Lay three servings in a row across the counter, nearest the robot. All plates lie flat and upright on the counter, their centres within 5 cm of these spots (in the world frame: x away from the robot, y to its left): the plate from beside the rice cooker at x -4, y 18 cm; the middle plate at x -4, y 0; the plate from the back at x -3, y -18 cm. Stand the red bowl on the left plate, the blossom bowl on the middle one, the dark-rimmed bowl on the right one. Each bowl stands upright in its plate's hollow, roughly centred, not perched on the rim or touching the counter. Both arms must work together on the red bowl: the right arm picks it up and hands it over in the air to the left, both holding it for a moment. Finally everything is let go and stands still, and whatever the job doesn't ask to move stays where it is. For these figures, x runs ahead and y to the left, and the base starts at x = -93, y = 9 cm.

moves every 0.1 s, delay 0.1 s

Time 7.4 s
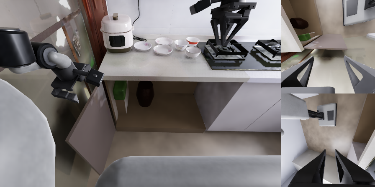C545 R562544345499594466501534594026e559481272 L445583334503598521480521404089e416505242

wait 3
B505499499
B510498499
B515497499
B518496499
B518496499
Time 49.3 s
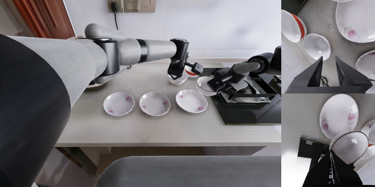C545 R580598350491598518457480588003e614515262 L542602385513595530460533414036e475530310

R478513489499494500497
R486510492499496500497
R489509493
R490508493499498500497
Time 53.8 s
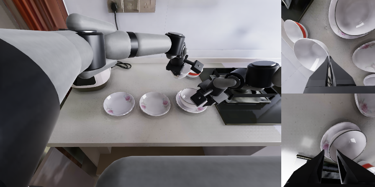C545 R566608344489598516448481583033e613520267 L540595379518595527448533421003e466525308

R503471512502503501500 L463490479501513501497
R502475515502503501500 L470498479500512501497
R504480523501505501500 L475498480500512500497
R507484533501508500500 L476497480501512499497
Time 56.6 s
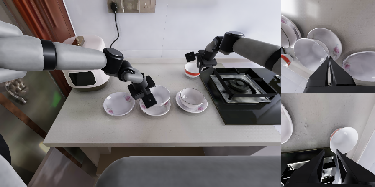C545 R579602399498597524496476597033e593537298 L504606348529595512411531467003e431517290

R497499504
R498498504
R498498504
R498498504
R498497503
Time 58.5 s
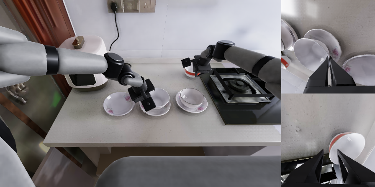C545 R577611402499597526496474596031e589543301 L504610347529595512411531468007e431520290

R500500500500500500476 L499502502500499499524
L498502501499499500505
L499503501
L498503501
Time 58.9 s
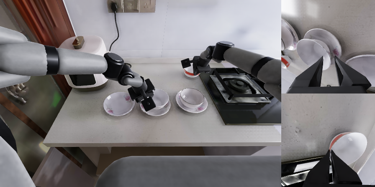C545 R576612402498597526495474596003e589543301 L503610348529595512411532468033e431520290

hold
R496488498500498500498 L496489498
R492477495500495500498 L492477497
R482463488500489500498 L485465497
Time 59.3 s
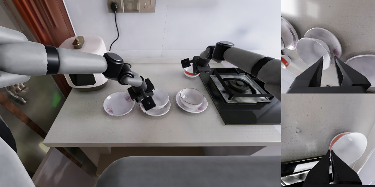C545 R575611402498597526494474596003e590542300 L503608348530595511411532466033e430519289

R477454483500485500498 L481461497
R471458480500482499498 L474456499
R469465478500481499498 L470452501
R471480479499483499498 L468460501501500502500
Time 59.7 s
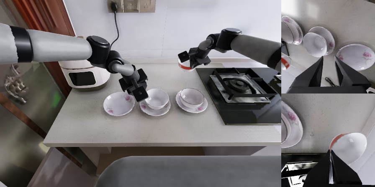C545 R564596395492596525473473592003e595535296 L495594346530595510411531466033e427510282

R475490483499485499498 L469470500
R478495485499487500498 L469475499500500502500
R476497485499487500498 L465481501500499503500
R475497486500487500498 L461485503500499503500
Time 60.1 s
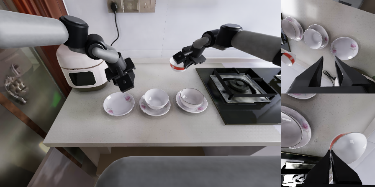C545 R553592389487596523454473585003e597532295 L483583345528595510410530467033e424505274

R475497486500486499498 L461489501
R473497486500485499498 L460494501500499502500
R472497486500485499498 L460497501
R474497487500487499498 L465498501500499502500
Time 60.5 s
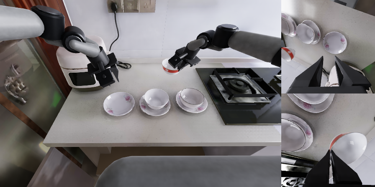C545 R544592384482596520439473575003e596532295 L468579345526596510410528467033e421503269

R469498485500485499498 L471499501
R467498484500482499498 L475498500
R475498487500486500498 L483498500
R474497488500487500498 L492499501
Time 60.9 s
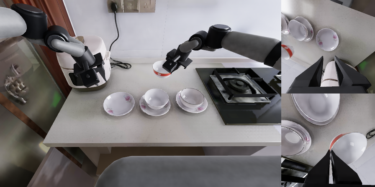C545 R532592379478596516425473561003e594533297 L457579345524597509410526466033e420504267

R471498486500484499498 L499498501
R475498488500487499498 L499498501
R474498488500487499498 L499498501
R473499486500484498498 L499498501
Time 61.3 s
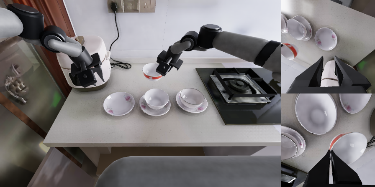C545 R521592374475596512415472545003e591534299 L456579345524597510410526465033e420504266

R478499489500487499498
R474498488500487500498
R473499487500485499498
R478499489500488499498
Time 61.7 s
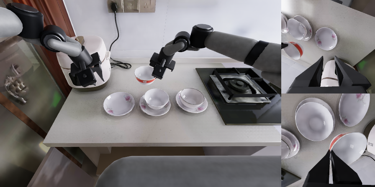C545 R512592369474596507408473528003e587536302 L456579345524596510410526465033e420504266

R474497488500487499498
R473498487501484498498
R477499489501487499498
R474497488500487500498
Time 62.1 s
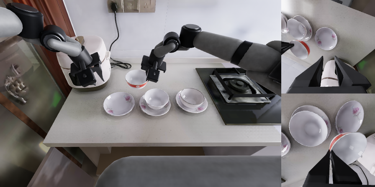C545 R502592364473596502404473510003e581537305 L456579346524596510410526465033e420504266

R473499487500485499498
R475499489500488499498
R476497489501489500498
R482498491501490499498
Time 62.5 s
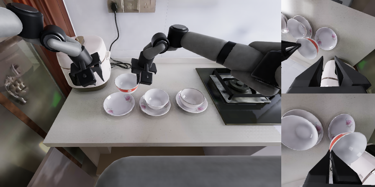C545 R492592359473596497404472493003e573539308 L456579346524596510410526466033e420504266

R484498493501491499498
R485497494500493499498
R489497496501495499498
R491497497501496500498
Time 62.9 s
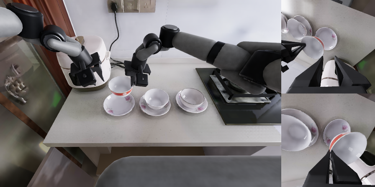C545 R486592356474596494405473483003e568539310 L456579346524596510410526466033e420504266

R493497497501496500498
R493498498500497500498e492492502
R494498498500497499498e493492502
R494497497501497499498
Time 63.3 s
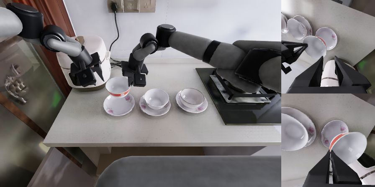C545 R484592355474596493406473479003e565538310 L456579346524596510410526466033e420504266

R494498496501497500498
R495498497500497500498
R496499498
R497499498
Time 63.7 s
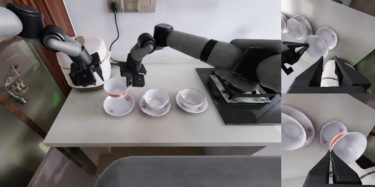C545 R482592354474596493407473476003e564538311 L456579346524596510410526466033e420504266

hold
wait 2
L502508499499500501506
L504516498499500501506
L506520498
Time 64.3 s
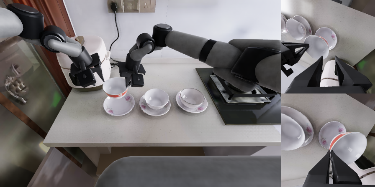C545 R481592354474596493407473475003e563538311 L456580346524597510410526466037e420504267

L507518498
L507516498
L505509498
L505508498
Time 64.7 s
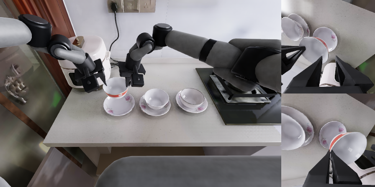C545 R481591354474596493407473475003e563538311 L457586346524597510410526465038e419506268

L505508499
L505509499
L505507498
L505506498
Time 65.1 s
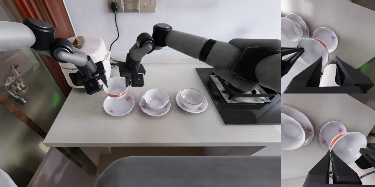C545 R481591354474596493407473475003e563538311 L457588346524597510410526465038e419507269

L504506499
L505507499
L504507499
L503505498
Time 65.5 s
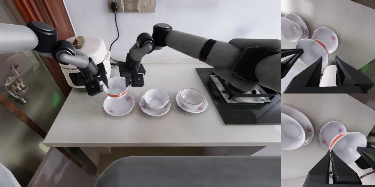C545 R481591354474596493407473475003e563538311 L458590346524597510410526466038e420508270

L503504498500500500461
L503502499500500500461
L503502498499500500476
L501502498
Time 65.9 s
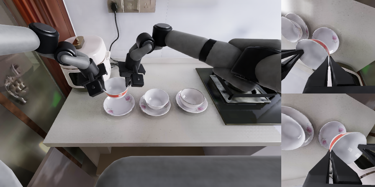C545 R481591354474596493407473475003e563538311 L459590347524596510410526466004e420508270

L501502498
L500502498
hold
hold
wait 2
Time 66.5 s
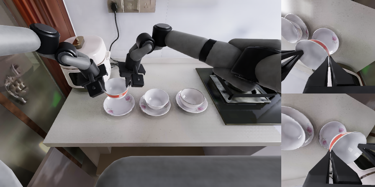C545 R481592354475596493407474475003e563538311 L459591346524597509410526466004e420508270

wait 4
R500499500500500500531
R500499500500500500531
R500500500500500500523 L501498501
R500500500500500500505 L502496502
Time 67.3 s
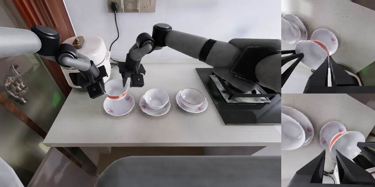C545 R481592354475596493407474475030e563538311 L458592345523597508410525465003e420508270

L501497501
L501497501
L501497501
R503490501 L501498501
R505479501
R512471502501501500500 L501508501
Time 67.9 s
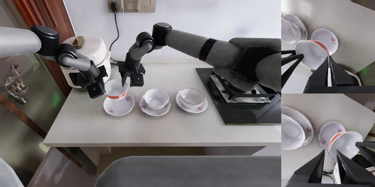C545 R481589353474596492407473475032e564536311 L458592345523597509410525465003e420508271

R520470502501503499500 L502517501
R529476500501508499500e528474489 L502523501
R535483498501511499500e536475484 L501524502
R532490496500510499500 L500519502
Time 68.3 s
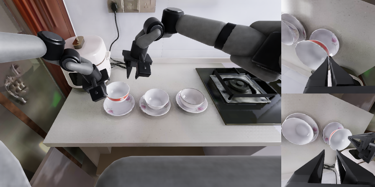C545 R489579353474596495406473479032e571528308 L459597346523597509409525466003e420511272

R532490497499511500500 L500520502
R532489494499511500500 L501523502
R526492497500509500500 L500517503
R521494498500507500500 L501514500
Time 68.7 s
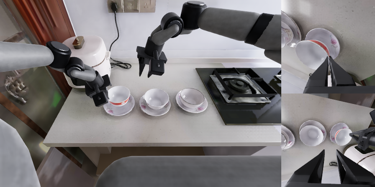C545 R501575351474597498404474492032e583522302 L460605347523597509409525466003e420514275

R518495496500507500500 L500512501501499500497
R512496496500505500500 L499510502
R506498500 L500508501
L500505500500500499530
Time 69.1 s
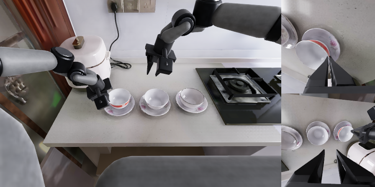C545 R507573351474597500403474499032e588519298 L460609347523597509409525466004e420516276

R499501499 L499503501501500499530
R498501499 L498502501500500500523
R498501498 L498502500
R499500499 L498502499
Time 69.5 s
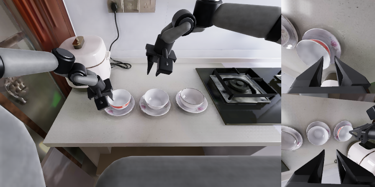C545 R507573351474597500403474499032e588519298 L460609347524597510410526466032e420516277

L499502499
hold
L496491499
L494480498
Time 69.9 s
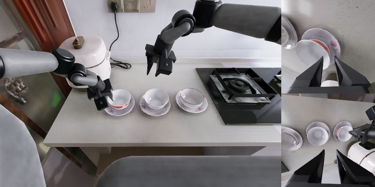C545 R507573350474597500403474499032e588519298 L460610347524597510410526466032e420516276

L492472497
L491471498
L495475497
L498480497
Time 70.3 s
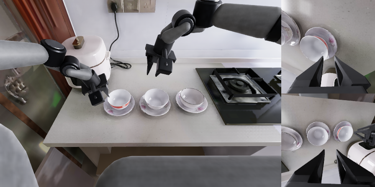C545 R507573350474597500403474499032e588519298 L456601346523597509410525465032e419512273

L499483498
L499485498
L500487498
L500489498
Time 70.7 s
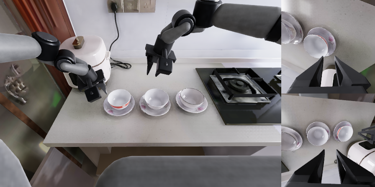C545 R507573350474597500403474499032e588519298 L455596346523597509410525465032e419510271

L501491499
L501491499
L501491499
L500491499
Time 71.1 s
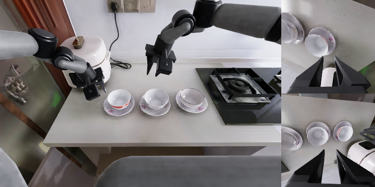C545 R507573350474597500403474499032e588519298 L455594345524597509410525465032e419509270

L499492499
L500493499
L501495499
L501496499
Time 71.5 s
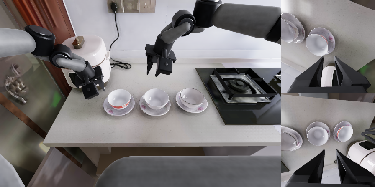C545 R507573350474597500403474499032e588519298 L454592345524597509410525465032e419508269

L501497499
L501497499
L501497499
L502497499
L502498500
hold
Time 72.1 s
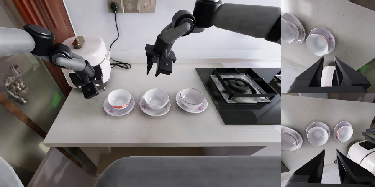C545 R507573350474597500403474499032e588519298 L455592345523597509410525465032e419508269

hold
hold
hold
hold
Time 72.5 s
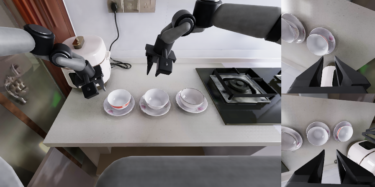C545 R507573350474597500403474499032e588519298 L455592345523597509410525465032e419508269

hold
hold
hold
hold
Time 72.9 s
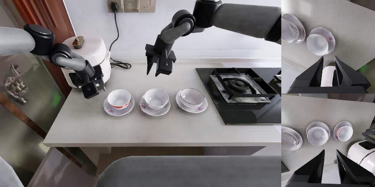C545 R507573350474597500403474499032e588519298 L455592345523597509410525465032e419508269

hold
hold
hold
hold
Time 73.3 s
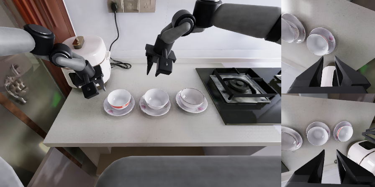C545 R507573350474597500403474499032e588519298 L455592345523597509410525465032e419508269

done
